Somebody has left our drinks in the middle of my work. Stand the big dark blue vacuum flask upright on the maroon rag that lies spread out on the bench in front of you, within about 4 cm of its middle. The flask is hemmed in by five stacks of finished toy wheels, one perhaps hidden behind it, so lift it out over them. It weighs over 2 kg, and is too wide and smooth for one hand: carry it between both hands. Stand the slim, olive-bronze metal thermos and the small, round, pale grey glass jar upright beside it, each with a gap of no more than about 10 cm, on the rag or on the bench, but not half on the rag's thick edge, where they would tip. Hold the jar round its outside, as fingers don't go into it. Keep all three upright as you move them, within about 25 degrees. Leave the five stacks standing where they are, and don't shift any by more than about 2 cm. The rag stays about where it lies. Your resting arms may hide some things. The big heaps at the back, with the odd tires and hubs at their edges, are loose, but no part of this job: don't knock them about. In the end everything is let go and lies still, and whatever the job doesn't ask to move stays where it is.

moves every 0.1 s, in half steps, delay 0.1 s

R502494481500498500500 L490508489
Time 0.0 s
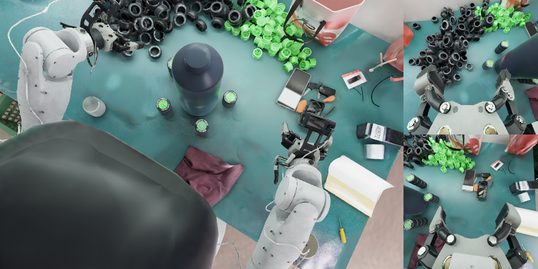C581 R577695285531560574593497464121e529689173 L447687361560557556568500427120e389682254

R503490462502496499500 L479514481497500504500
R506486443502494499500 L468524469496500505500
R507484431502494499500 L464526465496500505500
R511484434502496499500 L464528465494500505500
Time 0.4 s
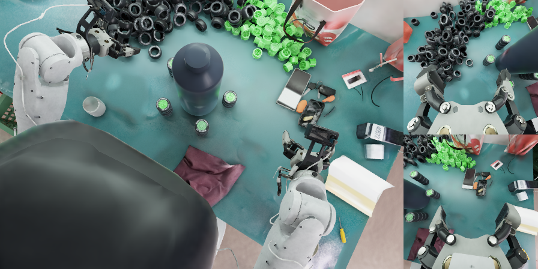C581 R577692277528559576595497467121e528687165 L442690357559559555568501426120e387682250

R508484433502494499500 L464526465496500505500
R509482430502494499500 L459528460496500505500
R510482427501494497500 L457532459494498505500
R510482427501494497500 L457532459494498505500
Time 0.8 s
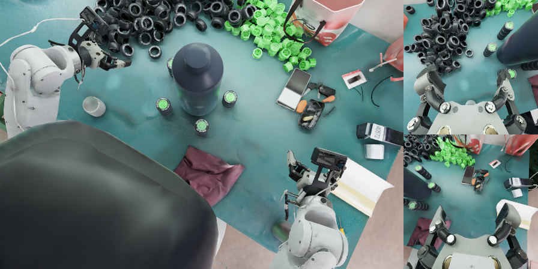C581 R578688264524557579596498472121e524682153 L435695349557563553568501426120e383680241

R511482425502494499500 L458530458494500505500
R511482425502494499500 L458530458494500505500
R511484425502496499500 L457530459494500505500
R512484427502496499500 L457532459494500505500
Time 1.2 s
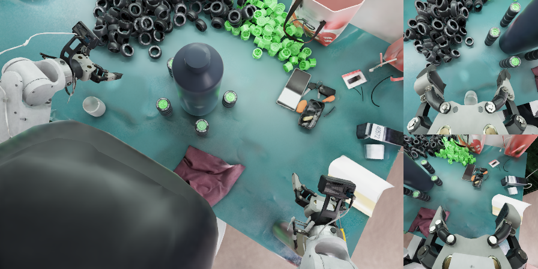C581 R579683250519555581598498479121e519676143 L426701341554567551568501426120e380678232

R512484427502494499500 L457530459496500505500
R511482425501494497500 L458530458494498505500
R511484425499496498500 L456532458494498505500
R511486425500496500500 L457530459494500505500
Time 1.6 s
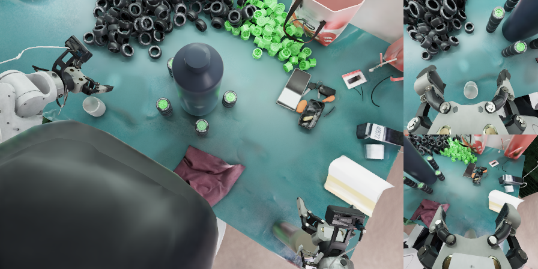C581 R580679236515553583599497484121e512670135 L418707334552570548568500426120e377674224

R506492425500496500500 L454532459494500505500
R504500421500496500500 L457532459494500505500
R501502423500494500500 L456534458495498507500e473464465
R496516426498494501500e469450471 L457532459495498507500e467460467
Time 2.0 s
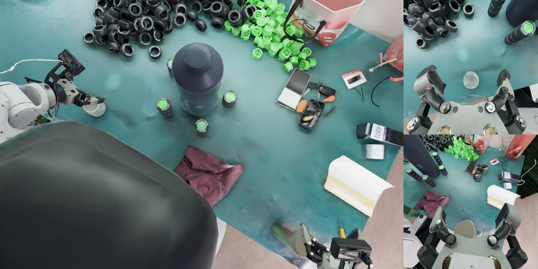C581 R581677222510552585599497490121e507662130 L410713326550574546568500426120e376670217

R490526429498496501500e469438466 L454534454492500506500
R486532429496496502500 L456532458494500505500
R482534435495494503500 L457530461494500505500
R474542441491492505500 L465526466494500505500e471462483
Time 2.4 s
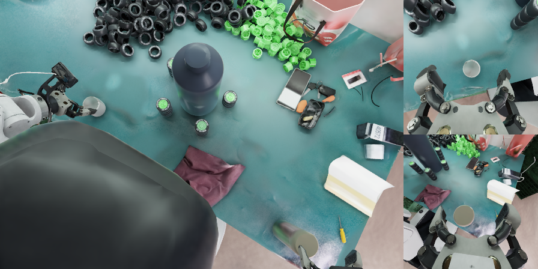C581 R580679211509550586600495493121e502650123 L403718319547577544568500426120e372664211

R477538451493494504500 L471520474496498505500e465460489
R484526465 L476518474496500505500
R489520474496498502500 L483514480
R492516480e508470494 L486510485
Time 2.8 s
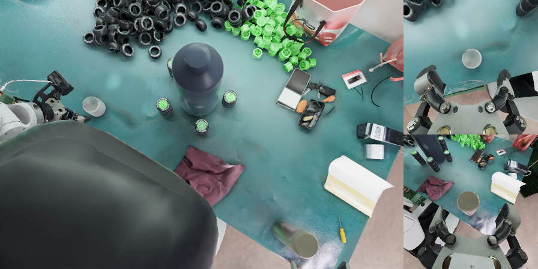C581 R576685202504553585600496497121e503632117 L397722314545579542568500427120e368658208

R491512482498498501500e509474495 L487510489498500501500e478476500
R492512484 L488510490e472472503
R495510487499498503500 L491508487497502504500
R495510487 L492508488
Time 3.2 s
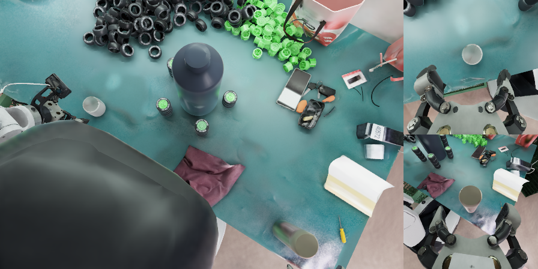C581 R574688198503554584600496499121e503627116 L394724311544580541568500427120e365654208

R495510487498498501500 L492506493
R495508489 L494506492e484484504
R496506493 L495504494e484484504
R498502496 L497504495
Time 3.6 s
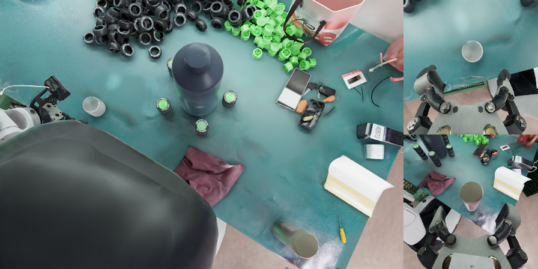C581 R574690196502554584600497500121e504626116 L393725310543580541568501427120e363652207

hold
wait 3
R500516509 L510516506
R501532520 L519534515
R499546532500500500479 L528546524498500501479
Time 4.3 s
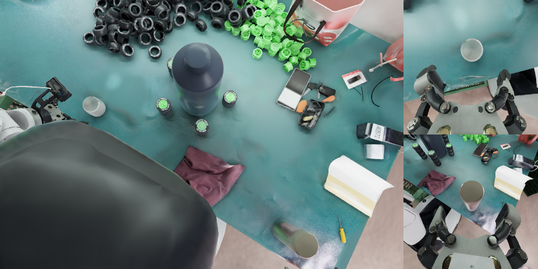C581 R574691196502554584600497500121e504626116 L393727310543581540568500427120e363652208

R498552539500500500479e536524500 L531552529499500498479
R499548541500498500487e540518500 L530548527501500497487
R496542536 L526544525
R499536532 L524540524
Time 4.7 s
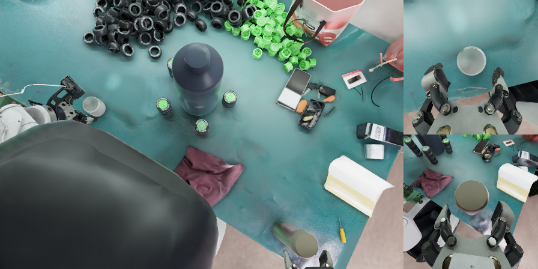C581 R574700203502555584600497500101e510631116 L398737314543581540568500427100e364659214

R499532532 L524536524
R499518521500500500460 L514520515500500500460
R499506507500500500460e512496498 L506504508500502500460
R503500501500500500460e510492497 L499500503501500502460
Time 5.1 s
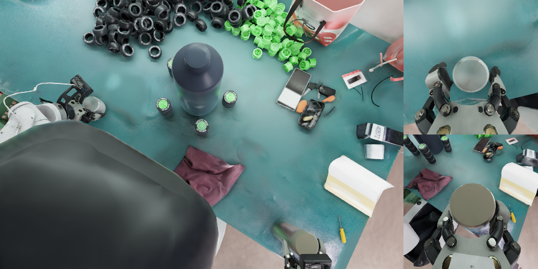C581 R573706209502555584600497500081e514636116 L402744318544581540568499427078e366664219

R500500500500500500460 L499500503501500502460
R500500500500500500460 L499500503500500500460
R500500500500500500460 L499500503500500500460
R499488498 L499488503
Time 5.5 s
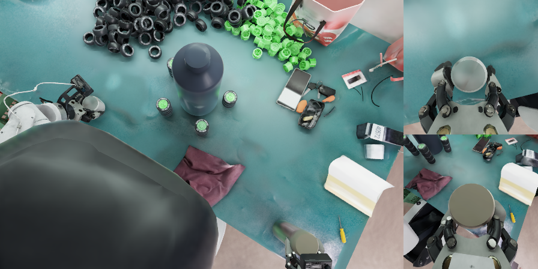C581 R574706209502555584600497500073e515635116 L402744318543581540568500427069e366664219

R500476500 L501476502
R501452502 L502450504
R500434504 L501436502
R499454503 L499456503
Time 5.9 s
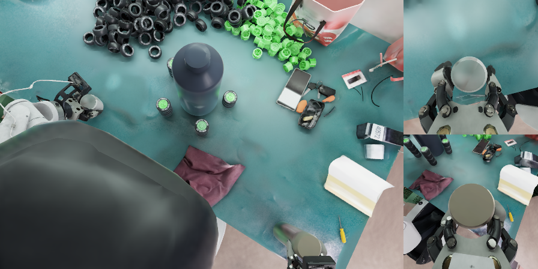C581 R573702208501555583600497500073e514632116 L402739318543581539568499427069e366663218

R501484502 L498484501
hold
R501496502
R501496502
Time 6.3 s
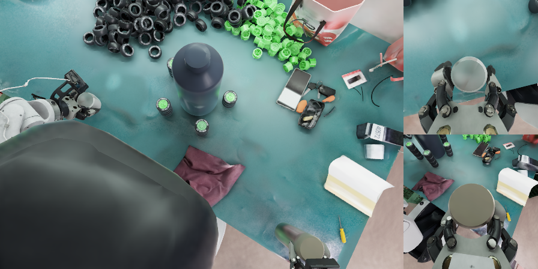C581 R573697208501555583600497500073e513629115 L402734318543581540568500427069e365661217

R502496504
R502496504
R501496502
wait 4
R495498521500498500490 L518500491500504500490
R491498539500496500490 L535500480500508500490
R481498559501492502490 L551502469500510500490
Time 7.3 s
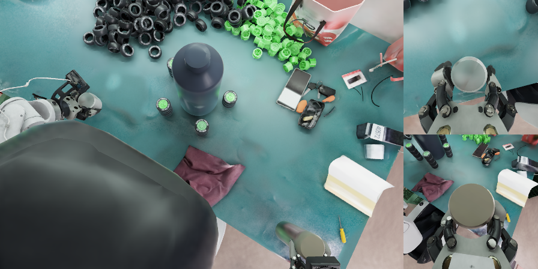C581 R573697211501555584600497501073e514630115 L404734317544581539566500425069e365661216

R478498567501492502490e529538508 L559502463500512500490
R478498566502492499490e525542510 L560500464499512498490
R481496568502492499490 L560500464499512498490
R478498570500490500490 L562500463500514500490
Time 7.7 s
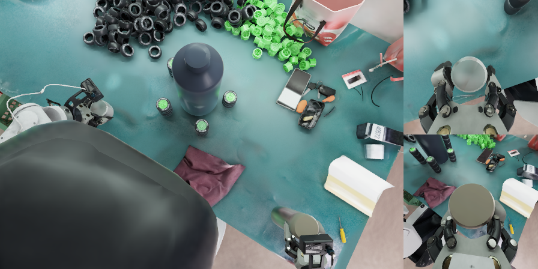C581 R570696224498555584600497505073e520636117 L415734311547581535560500420069e366661214

R477496573502490499490 L566500462499514498490
R473496570500490500490e549538520 L566500462499514498490
R470498569500490500490e550540524 L565502460500514500490
R470496572502490499490 L567500461500512500490
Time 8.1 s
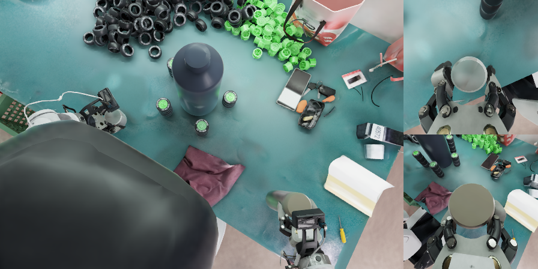C581 R566696236493555583599497510073e530641119 L426734304550581531552500415069e367661213

R466498569500488500490 L568498462499512498490
R463498568500486500490 L569498464501514497490
R462498567502486499490 L568498465501514497490
R461500565502486499490 L568498462499514498490
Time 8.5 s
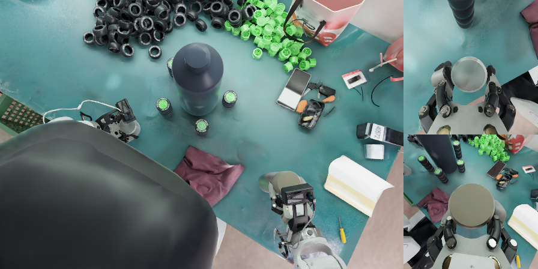C581 R559696252486555583598497518073e544647126 L441734295552581525543500410069e370663212

R460502561500486500490 L569496464501514497490
R460502561500486500490 L570496466501514497490
R460502561499486498490 L569498464499514498490
R460502561499486498490e551526564 L569496464501514497490
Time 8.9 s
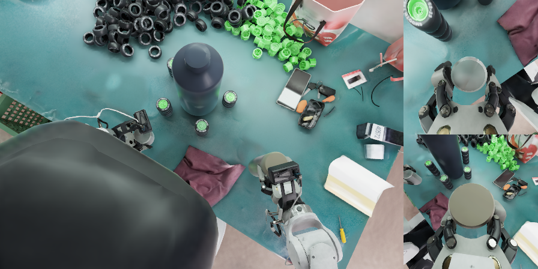C581 R551696265479554581596498527073e558650136 L454734287555581519533500406069e372665213

R460502559501486497490e532540562 L568496465501512497490
R479498538502492499490 L543498478500508500490
R485508532502494499490 L535510484500506500490
R482520532499494498490 L535520484502506499490
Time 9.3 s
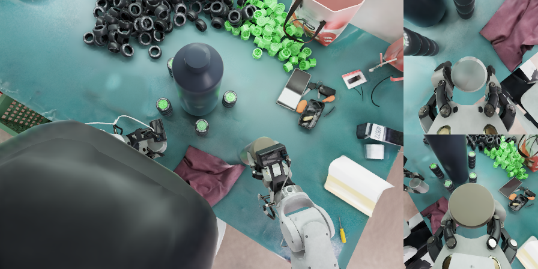C581 R544697275473554580594497534073e564655146 L464734281556581515526500403069e376668214

R478522532500494500490 L536520482499506498490
R486512525 L528514488
R495518512 L516516496
R499520503 L506518499
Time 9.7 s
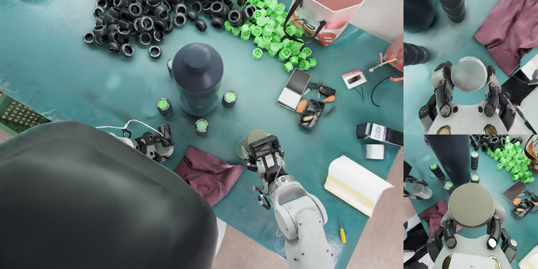C581 R541701280470554579593497537073e563661152 L469738278557581513523500403069e378670215

R500520500 L503518501
R500516500 L504514503
R500512500 L504508503
R500512500 L504510503
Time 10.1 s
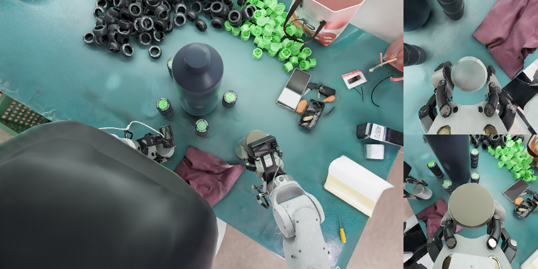C581 R541704280470554579593497537073e562662152 L469741278557581513523499403069e378671216

R498514501 L504512503
R500516500 L503514501
R500510500 L503508501
R501504502 L503504501
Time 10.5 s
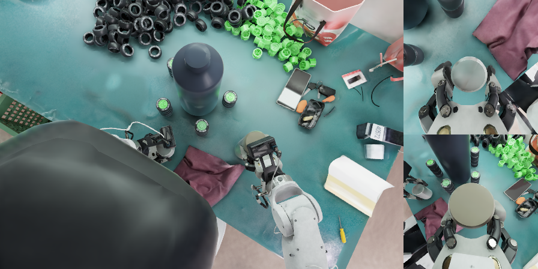C581 R541706280470554579593497537073e562663152 L469743278557581513523499403069e379671216

L503502501
R502504499 L503502501
R502504499 L503502501
R502504499 L503502501
L503502501
L503502501
L503502501
L503502501
L503502501
R502502499499498498540 L503502501502502499539
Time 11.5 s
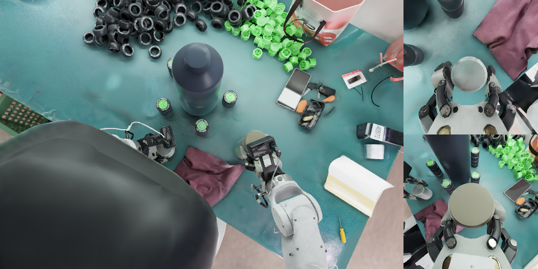C581 R541706280470554579593497537073e562663152 L469744278557581513523499403069e379671216

R502502499499498498540 L503502501502502499539
R500502500500500500534 L501502502500500500533
R497500499500500500515 L501502502500500500513
hold
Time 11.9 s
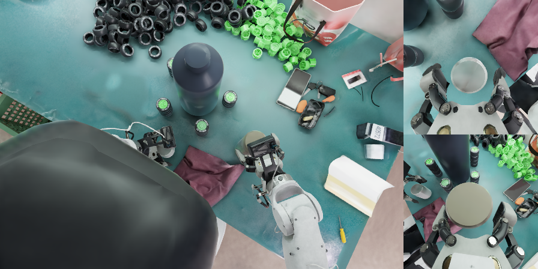C581 R541707280470554579593497537109e562663153 L470744278557581513522500403105e379671216

hold
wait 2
R499480498500498500509 L492486497
R500458496501496502509 L484470495
R504424495503496501506 L473452491
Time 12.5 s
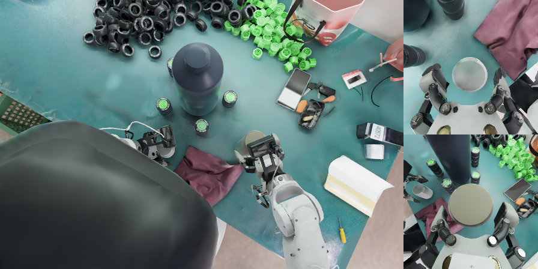C581 R541704280469554578592497538117e563662152 L469742278558581513522500403106e378670216

R507404492504496500500 L466442491
R504400507508486503500 L463434499501502497513
R501410520509478504500 L462430509502504495513
R504440538510476506500 L469440532502506490508
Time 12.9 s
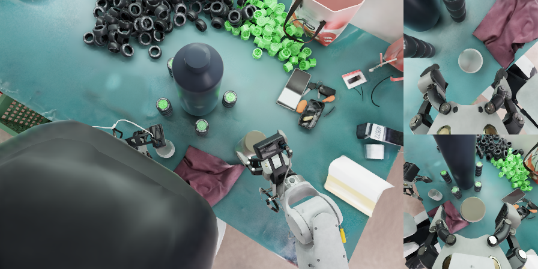C581 R540687280461550577589499546120e568657153 L463730278559579512521499402114e372665213

R503470546510476506500 L477450548502508486500
R500488540508482507500 L483462549504508487500
R499492541506482508500 L485466555506508486500
R495496543506478508500 L488466560504510482500
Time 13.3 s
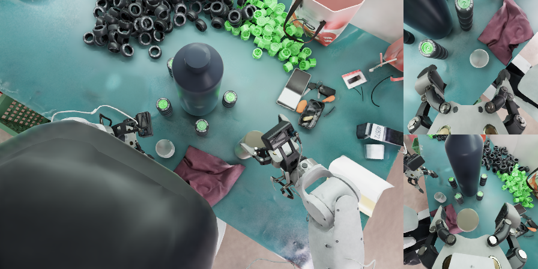C581 R539681287446544571580500560120e570661163 L459720285568573509515498401119e366663218

R500494543508480507500 L489470562503508485500e458496571
R497496542506480508500 L488470565503508485500e454488580
R496498545507478510500 L487470563504512482500
R497496542506480508500 L488472560503510485500
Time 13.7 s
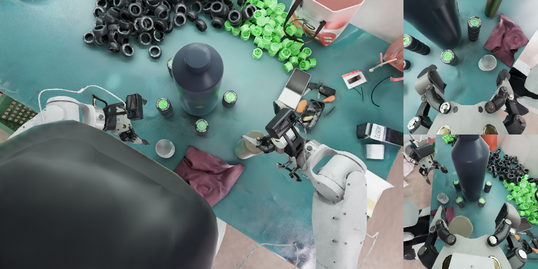C581 R538681295432537563568502573120e571665177 L458712297578562505508498400119e360663231

R497496542506480508500e542454568 L489472562503508485500e470482574
R495496543507476510500e582378577 L491466565503510480500e466474583
R505508536504478503500 L487474558503510485500
R509508538505476502500e554342614 L490472559503508485500
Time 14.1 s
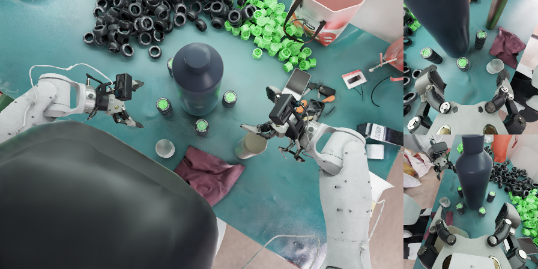C581 R535680303421528554557502582120e576658189 L456706307586552500501499400119e356660243

R511506544505474502500e525340645 L492466563502510481500e491484570
R516504544505474502500e496352657 L491468561502508483500e488474573
R515510551509470500500e454380681 L509478556502508483500
R513514561510468497500e410426693 L530480554502508479500
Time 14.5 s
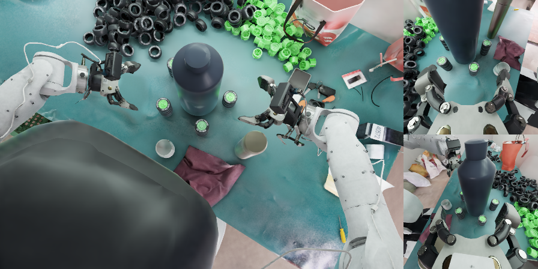C581 R531681310411519542544503590120e581637211 L455699320592538494493501400119e355658257

R509512556509470495500e396466669 L531482547502506481500e521506559
R488522547507480492500e416488616 L537492528501502488500e516498548
R472528537505492488500e445500564 L541502515499502494500
R465534520502500490500 L542502508499502494500
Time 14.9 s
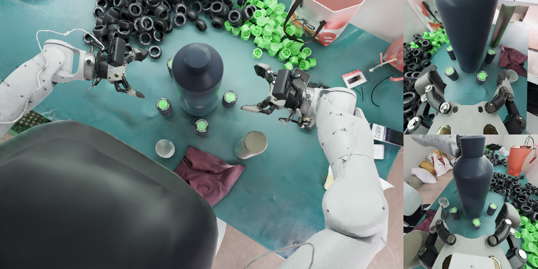C581 R529685319407518532532499595120e569631234 L462697328596528492491503400119e359660267

R472528507498502496500 L536502509501500493500
R476520506499502498500 L527502504e501486529
R479516504501504497500 L520500503498500496500e491474536
R483512502 L512504501
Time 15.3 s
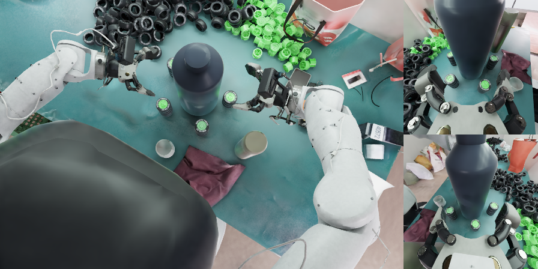C581 R524691321408522534534498594120e566631236 L468697329597523492491503400119e362662271

R487508500499504498500e496486506 L514504502499500498500
R488508504e496482509 L513500503
R487512497498502496500 L513502500501500497500e496478527
R489508501 L513502503e494472532
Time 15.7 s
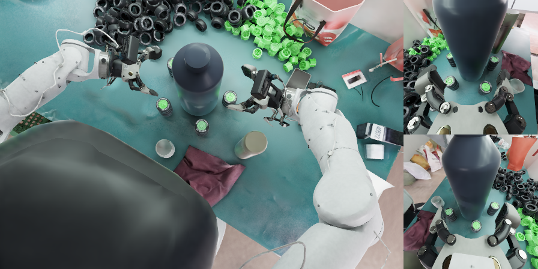C581 R522693321410523536536498593120e566630237 L470697330597522491490503400119e363661273

R489506501499502498500 L509506500500502500500
R495504503 L506500499
hold
hold
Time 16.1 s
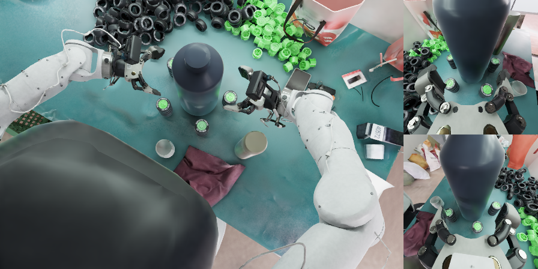C581 R520695321410524537538498593120e566629237 L472697330597521491491503401119e363658277

hold
R486508507 L519504497
R472520512 L538506496
R462522513 L545504495
R463516512 L539500498e515502521
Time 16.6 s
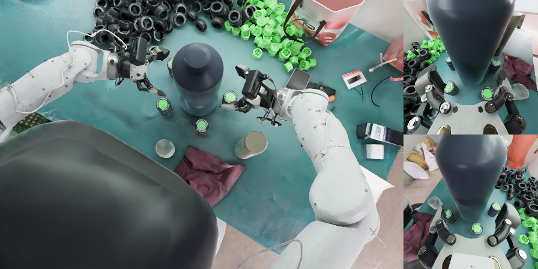C581 R518696322411524538538497592120e565630238 L476698329597521491490503401119e365660277

R470510511 L531500500e512494523
R477508507 L520502499
R481506507500500500492 L516502501500500500492
R483504506500500500492 L518502500500500500492
